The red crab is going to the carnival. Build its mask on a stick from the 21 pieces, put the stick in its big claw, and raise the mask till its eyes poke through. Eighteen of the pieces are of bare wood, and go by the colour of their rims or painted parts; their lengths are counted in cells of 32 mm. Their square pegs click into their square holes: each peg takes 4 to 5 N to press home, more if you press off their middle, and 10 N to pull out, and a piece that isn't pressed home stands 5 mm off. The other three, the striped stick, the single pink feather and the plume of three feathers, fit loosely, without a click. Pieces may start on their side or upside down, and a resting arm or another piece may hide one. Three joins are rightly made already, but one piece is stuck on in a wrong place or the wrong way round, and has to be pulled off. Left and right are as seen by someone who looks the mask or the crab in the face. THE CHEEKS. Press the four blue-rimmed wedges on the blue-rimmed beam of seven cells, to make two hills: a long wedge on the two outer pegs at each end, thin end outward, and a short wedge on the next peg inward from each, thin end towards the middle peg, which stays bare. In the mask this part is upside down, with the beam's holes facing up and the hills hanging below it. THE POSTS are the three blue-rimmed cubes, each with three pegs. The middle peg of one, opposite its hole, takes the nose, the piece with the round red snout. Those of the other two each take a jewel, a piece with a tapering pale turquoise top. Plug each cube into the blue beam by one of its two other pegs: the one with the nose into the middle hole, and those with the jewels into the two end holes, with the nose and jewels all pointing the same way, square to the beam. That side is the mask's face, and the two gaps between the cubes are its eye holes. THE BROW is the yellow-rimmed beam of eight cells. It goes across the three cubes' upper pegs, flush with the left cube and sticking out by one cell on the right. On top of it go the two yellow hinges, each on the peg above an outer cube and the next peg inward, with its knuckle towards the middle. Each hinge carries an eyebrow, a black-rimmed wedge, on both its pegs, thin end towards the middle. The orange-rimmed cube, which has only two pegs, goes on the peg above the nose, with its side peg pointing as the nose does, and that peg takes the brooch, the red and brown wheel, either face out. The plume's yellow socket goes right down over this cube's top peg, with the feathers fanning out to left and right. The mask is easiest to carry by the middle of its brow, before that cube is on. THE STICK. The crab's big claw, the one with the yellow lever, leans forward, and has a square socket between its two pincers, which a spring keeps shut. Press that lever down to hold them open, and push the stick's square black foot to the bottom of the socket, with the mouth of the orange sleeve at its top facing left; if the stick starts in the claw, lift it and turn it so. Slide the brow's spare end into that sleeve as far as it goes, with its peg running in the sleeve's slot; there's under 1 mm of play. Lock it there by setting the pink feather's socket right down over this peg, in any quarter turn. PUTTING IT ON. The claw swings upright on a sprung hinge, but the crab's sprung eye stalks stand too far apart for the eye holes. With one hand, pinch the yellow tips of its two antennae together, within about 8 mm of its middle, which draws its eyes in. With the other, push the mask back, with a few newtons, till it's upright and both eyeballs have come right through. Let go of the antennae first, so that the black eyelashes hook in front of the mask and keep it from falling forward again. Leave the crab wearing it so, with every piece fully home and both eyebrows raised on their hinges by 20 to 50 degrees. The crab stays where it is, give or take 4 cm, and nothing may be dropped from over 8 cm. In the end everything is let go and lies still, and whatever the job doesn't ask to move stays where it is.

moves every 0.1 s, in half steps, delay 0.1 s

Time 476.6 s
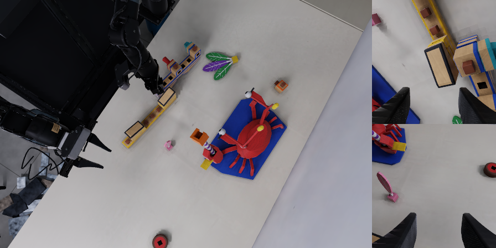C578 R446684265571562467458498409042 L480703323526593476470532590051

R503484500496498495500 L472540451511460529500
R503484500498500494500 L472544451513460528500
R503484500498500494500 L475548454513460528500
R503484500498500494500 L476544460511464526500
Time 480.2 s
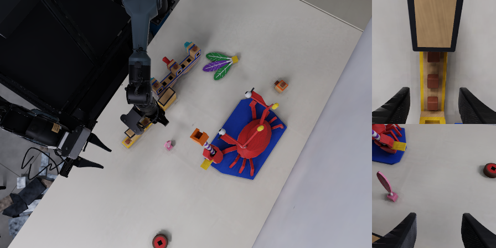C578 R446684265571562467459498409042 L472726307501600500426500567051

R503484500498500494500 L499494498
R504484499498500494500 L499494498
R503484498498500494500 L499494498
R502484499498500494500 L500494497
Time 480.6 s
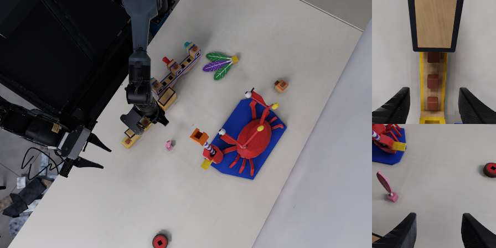C578 R446684265571562466458498409042 L472726307501600500426500567051

R503484500498498494500 L500498497
R503484500498500494500 L499504496498502501500
R503484500498500494500 L499506496
R504484499498500494500 L498508494
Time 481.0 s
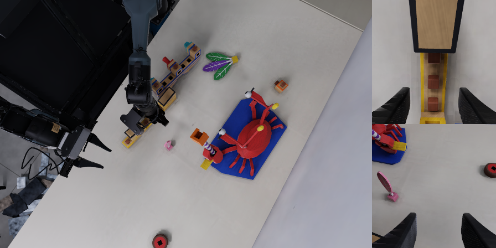C578 R446684265571562466458498409042 L471726307500600499426501567051

R504484499498500494500 L498508497
R503484500496498495500 L499508498
R503484500498500494500 L500508500
R503484500498500494500 L500510500
R504484499498500494500 L500508500
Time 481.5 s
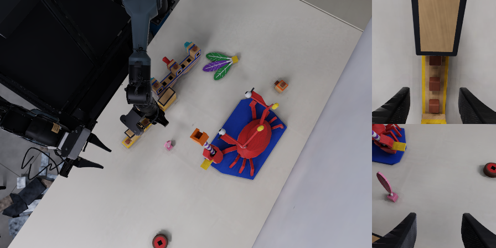C578 R446684265571562467458498409042 L471726306500600499426501567051

R503484498496498495500 L500508500
R502484499496498495500 L500506500
R503484500496498495500 L500506500
R503484500498500494500 L500506500
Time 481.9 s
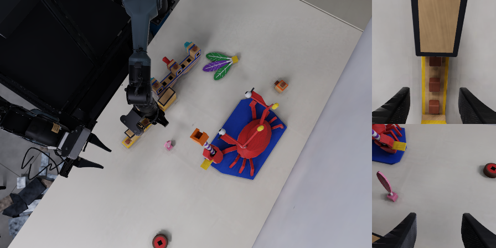C578 R446684265571562467459498409042 L471726306500600499426501567051

R503484500498500494500 L500506500
R503484498498500494500 L500506500
R504484499498500494500 L500504500
R503484500498500494500
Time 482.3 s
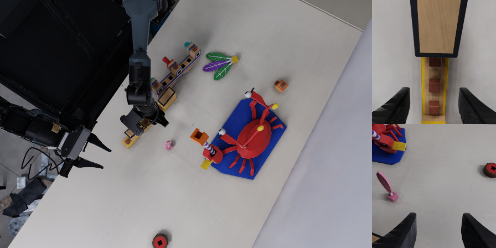C578 R446684265571562467459498409042 L471727306500600499426501567051

R503484500498500494500
R503484500498500494500 L500508500
R504484499498500494500 L500516500
R504484499498500494500 L500524503
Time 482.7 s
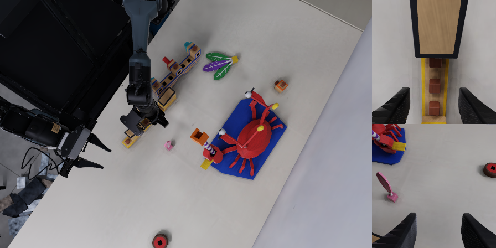C578 R446684265571562466458498409042 L471727306500600499426501568051

R503484500498500494500 L499530506500502500500
R503484500498500494500 L500530507
R504484499496498495500 L500526507
R503484498496498495500 L500524507
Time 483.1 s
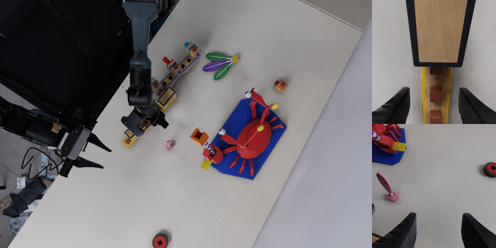C578 R446684265571562466458498409042 L471731306500600498427502568051

R503484500496498495500 L500522507
R503484500498500494500 L500522507
R503484500498500494500 L500520507
R503484498498500494500 L501518509
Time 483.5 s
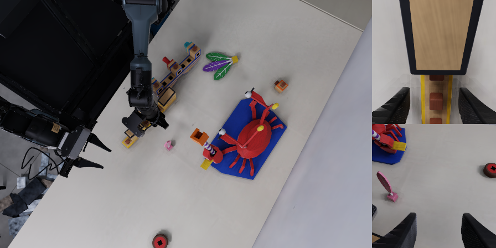C578 R446684265571562467459498409042 L471733306500600497427502568051

R503484500498500494500 L501512509
R503484500498498494500 L501510509
R503484500498500494500 L500508507503500500460
R503484500498500494500 L500508507503500500460
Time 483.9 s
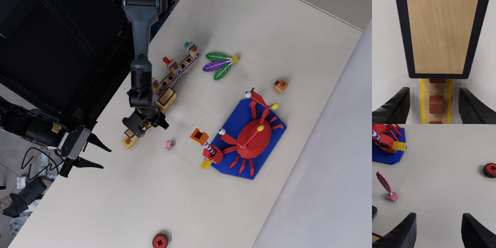C578 R446684265571562467459498409042 L471734306500600497427502568036

R503484500498500494500 L500506507503500500464
R504484499498500494500 L501506509503500500470
R503484500498500494500 L501506509503500500470
R503484500498500494500 L501506509503500500470
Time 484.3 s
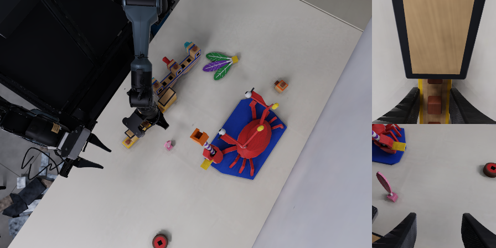C578 R446684265571562466458498409042 L471734306500600497427502568031

R503484500498500494500 L501506509
R503484500496498495500 L501506509
R503484500496498495500 L500506507
R504484499496498495500 L500506507
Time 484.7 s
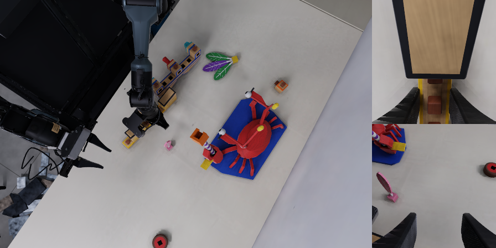C578 R446684265571562466458498409042 L471734306500600497427502568031

R503484500498500494500 L500506507
R503484500498500494500 L500506507
R504484499498500494500 L500506507
R503484498498500494500 L500506507
R503484500496498495500 L500506507
R503484500498498494500 L500506507
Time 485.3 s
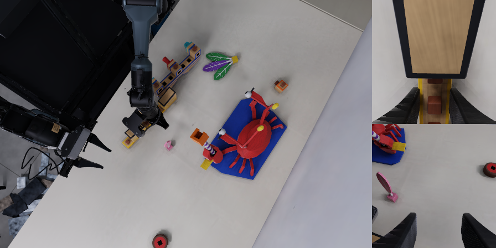C578 R446684265571562466458498409042 L471734306499600497427502568031

R503484500498498494500 L500504507
R503484500498500494500 L500504507
R503484500498500494500 L501504504
R504484499498500494500 L501504504
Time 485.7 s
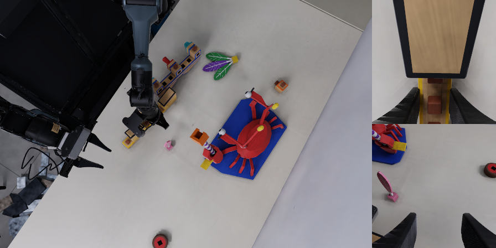C578 R446684265571562467459498409042 L471734306499600497427502568031

R504484499498500494500 L501504504
R503484500498500494500 L501504504
R503484500498500494500 L501504504
R504484499496500495500 L501504504
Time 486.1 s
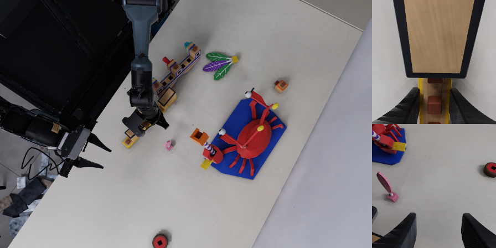C578 R446684265571562467458499409042 L471734306499600497427502568031

R503484498496498495500 L501504504
R502484499498498494500 L500504503
R503484500496498495500 L500504503
R504484502498500494500 L500504503
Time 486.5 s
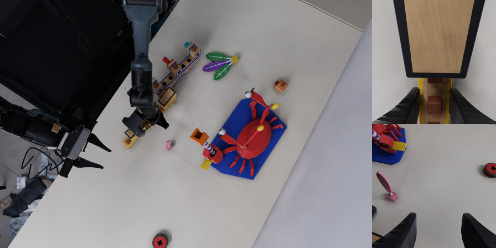C578 R446684265571562467459498409042 L471734306499600497427502568031

R503484498498502494500 L500504503
R503484498498500494500 L500504503
R502484499498500494500 L500504503
R503484500496498495500 L500504503
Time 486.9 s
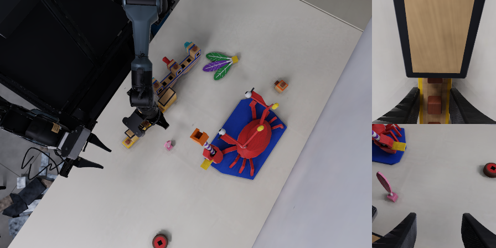C578 R446684265571562467459498409042 L471734306499600497427502568031

R503484500498500494500 L500504503
R503484500498500494500
R504484499498500494500 L501498502
R504484499498500494500 L501494502
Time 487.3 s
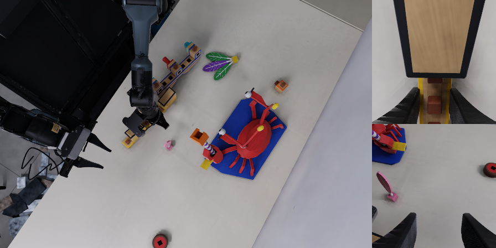C578 R446684265571562466458498409042 L471734306499600497427502568031

R503484500498500494500 L501478502
R503484500498500494500 L500464503
R503484500496498495500 L500444503
R503484498496498495500 L500426497
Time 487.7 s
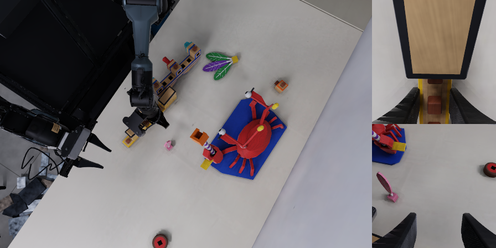C578 R446684265571562466458498409042 L471734308499600500426499568031

R503484498496500495500 L501422492
R503484500498500494500 L500420480488500501490
R503484500500500493500 L501428470483500500490
R503484500498500494500 L501436467483500500490
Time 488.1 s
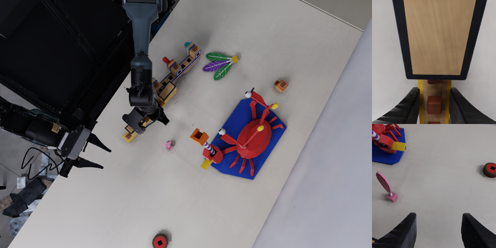C578 R446684265571562466458498409042 L472730311500600506426496567031

R503484500498498494500 L499444468483500500490
R503484500498500494500 L499446468483500500490
R503484500496498495500 L501448470483500500490
R503484500498500494500 L501448470483500500490
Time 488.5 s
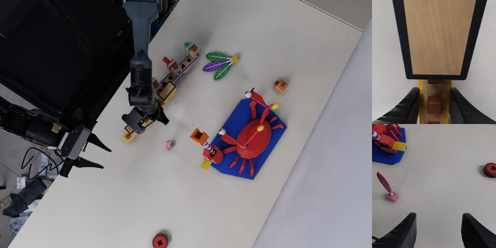C578 R446684265571562466458498409042 L472729310500600505426496567031

R503484500498500494500 L501448470483500500490
R503484500498500494500 L499448471483500500490
R503484500498500494500 L501438467480500500490
R503484500498500494500 L502436469480500500490
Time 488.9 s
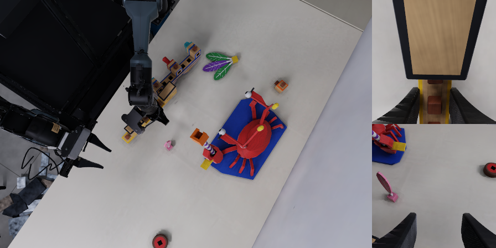C578 R446684265571562466458498409042 L472727309499600503426498568031

R503484500498500494500 L510410476476502500490
R503484498496498495500 L516384481468502501490
R503484498496498495500 L523370511470502499490
R503484500496498495500 L531374539474502499490
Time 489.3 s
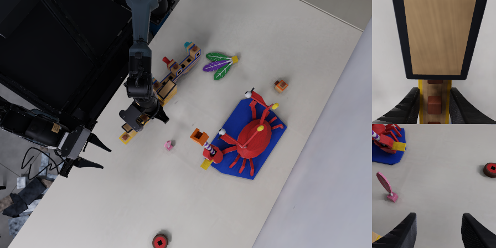C578 R446684265571562467459498409042 L473714308499600492427504568031

R503484500498500494500 L529402558482502498490
R503484500498500494500 L525424566486504498490
R504484499498500494500 L523438562489504498490
R504484499498500494500 L519448565490504500490
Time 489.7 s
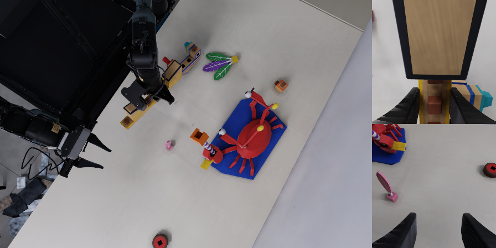C578 R446684265571562466459498409042 L478703320499599488427507568031

R503484500498500494500 L516456567492502499490
R503484500498500494500 L515462566492502499490
R504484499498500494500 L510474569494502499490
R504484499498500494500 L510484572497502500490
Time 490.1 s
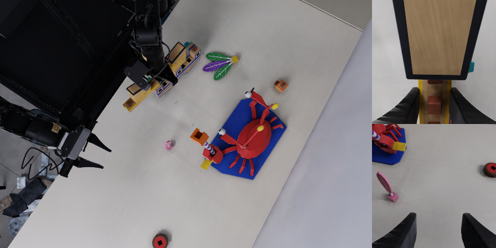C578 R446684265571562466458498409042 L480700332499599489428507569031

R503484500496500495500 L509490567497502500490
R503484500496498495500 L506498557500502500490
R503484498498500494500 L502500543500502500490
R503484498496498495500 L501502532500502500490
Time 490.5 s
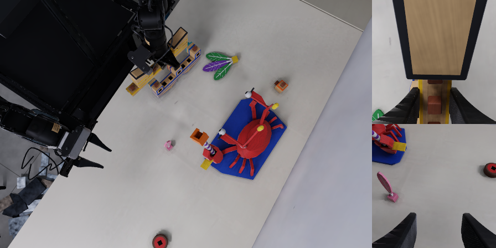C578 R446684265571562466459498409042 L481701344499600493428504570031

R502484499498500494500 L500500524
R503484500498500494500 L502496516497502500490
R503484500498500494500 L501494509
R503484500498500494500 L501492504494500499490
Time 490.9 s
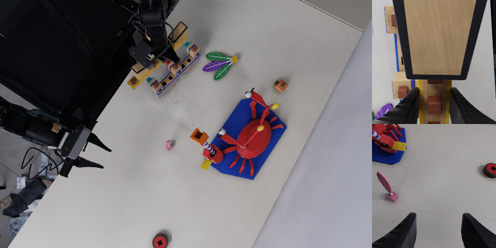C578 R446684265571562466459498409042 L481704351499600498429501570031

R503484498498500494500 L500492503
R502484499498500494500 L501494502494500499490
R503484500498498494500 L501494502496500501490
R503484500498500494500 L502494499
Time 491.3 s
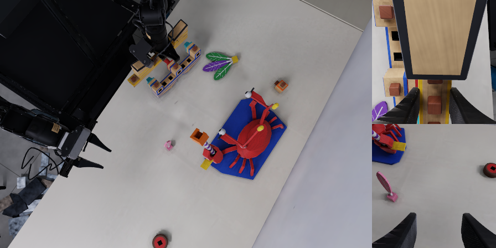C578 R446684265571562466459498409042 L481705353499600500429499570031

R503484500498500494500 L502490496493500500490
R504484499498500494500 L501488492492502499490
R503484500498500494500 L499486488490502500490
R503484500498498494500 L499484486490502500490
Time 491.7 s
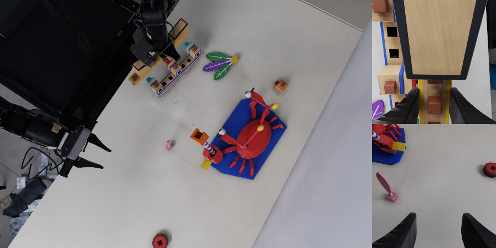C578 R446684265571562466458498409042 L481706355499600501428498570031

R504484499498498494500 L501484487490500500490
R503484500496498495500 L499484486490500500490
R503484500498500494500 L499484486490500500490
R504484499498500494500 L499486486490500500490
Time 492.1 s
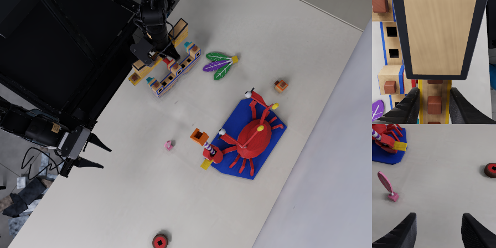C578 R446684265571562467459498409042 L481706355499600501429498570031

R503484498498500494500 L499486486490500500490
R503484500498500494500 L499484486490500500490
R503484500498500494500 L499484486490500500490
R503484500498500494500 L499486486490500500490
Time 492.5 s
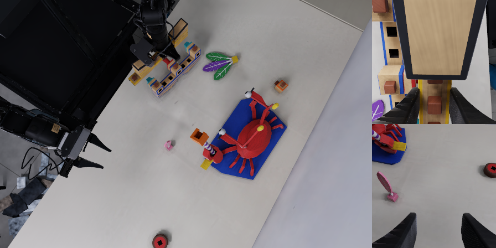C578 R446684265571562467459498409042 L481706355499600501429498570031

R504484499498500494500 L499486486490500500490
R504484499496500495500 L499484486490500500490
R503484500496500495500 L499484486490500500490
R502484499498500494500 L499486486490500500490
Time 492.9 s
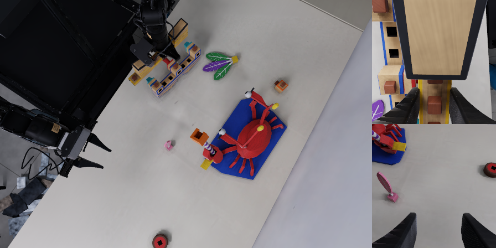C578 R446684265571562466458498409042 L481706355499600501429498570031

R503484498498500494500 L499486486490500500490
R503484500496498495500 L499486486490500500490
R503484500498498494500 L499486486490500500490
R503484500498500494500 L499486486490500500490
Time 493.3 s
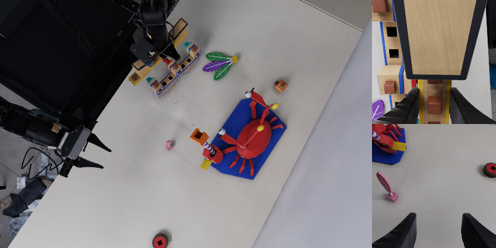C578 R446684265571562466459498409042 L481706355499600501429498570031

R503484500498500494500 L499486488493500500490
R503484500498500494500 L500490490
R503484500498500494500 L499492491
R503484500498498494500 L500494493
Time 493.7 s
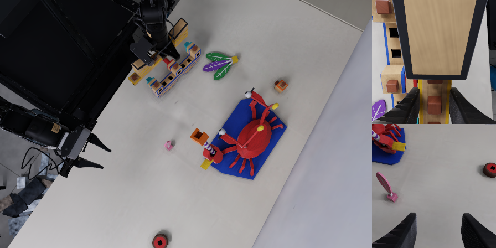C578 R446684265571562466458498409042 L481705354499600500429499570031

R504484499498498494500 L500494493
R503484500496498495500 L500494493
R503484500498500494500 L500494493
R504484499498500494500 L500494493
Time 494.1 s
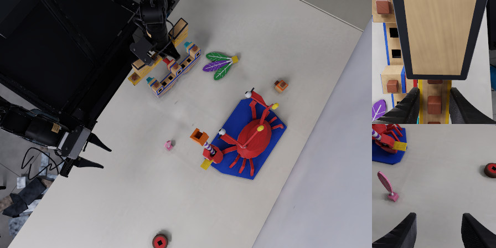C578 R446684265571562467459498409042 L481705354499600500429499570031

R503484498498500494500 L500494493
R503484500498500494500 L500494493
R503484500498500494500 L499496496
R503484500498500494500
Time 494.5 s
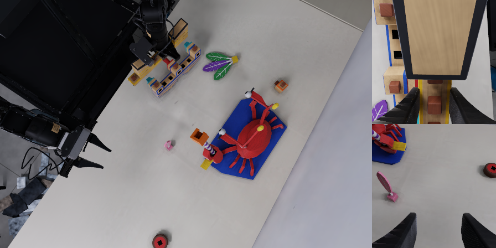C578 R446684265571562467459498409042 L481704354499600499429500570031

R504484499498500494500
R503484500498500494500
R503484500498498494500
R504484499496498495500
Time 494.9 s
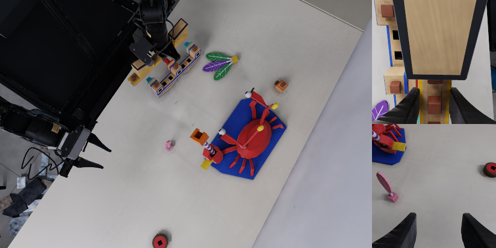C578 R446684265571562466458498409042 L481704353499600498429500570031

R503484500496498495500
R503484500498500494500
R503484498498500494500
R503484498498500494500 L504502495
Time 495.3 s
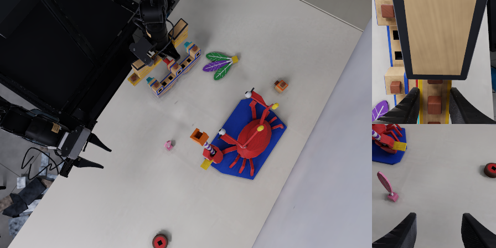C578 R446684265571562467459498409042 L481704353499600498429500570031

R503484500498500494500 L506502491
R503484500498500494500 L517504483497500500490
R503484500498500494500 L526508479
R504484499498500494500 L532510477
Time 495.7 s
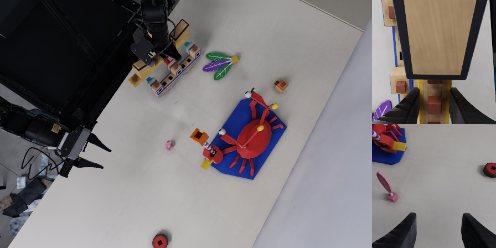C578 R446684265571562467459498409042 L483703352499600497429501570031

R503484500498500494500 L534512475
R503484500498500494500 L534510475
R504484499496500495500 L531510478502502499490
R504484499496500495500 L523510484
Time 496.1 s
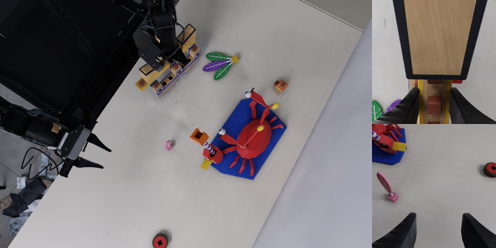C578 R446684265571562467458498409042 L489704348499600496429502570031

R502484499498500494500 L516514488
R502484499498500494500 L516518491
R503484500496498495500 L513516493
R503484500498498494500 L509518496
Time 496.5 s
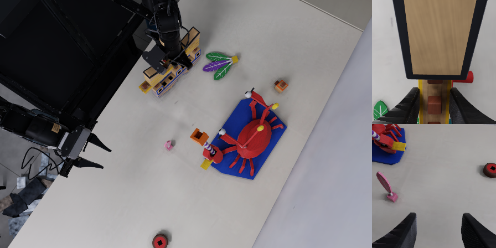C578 R446684265571562466459498409042 L491705346499600496429502571031

R503484500498498494500 L507522500
R503484500498500494500 L506522501
R503484500498500494500 L504524505
R504484499498500494500 L504524505
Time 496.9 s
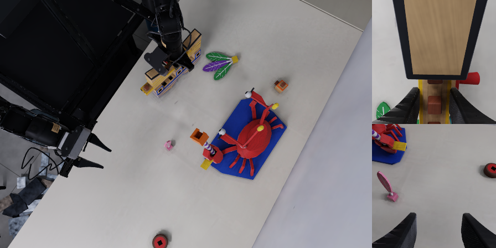C578 R446684265571562467459498409042 L492706345499600495429503571031

R504484499498500494500 L504522505
R503484500498500494500 L502520506
R503484500498500494500 L500516507
R504484499498500494500 L499514506
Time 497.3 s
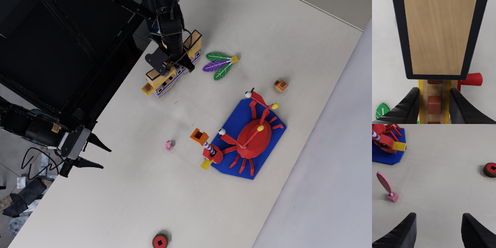C578 R446684265571562466458498409042 L492708345500600495429503571031

R503484498498500494500 L501514504
R502484499498498494500 L501514504
R503484500498498494500 L501514504
R503484500496498495500 L499512506
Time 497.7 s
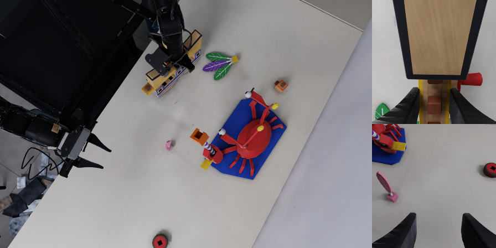C578 R446684265571562467459498409042 L492708346499600495429503571031

R503484500498500494500 L499512506
R503484500498500494500 L499510506
R504484499498500494500 L501510504
R504484499496500495500 L501510504
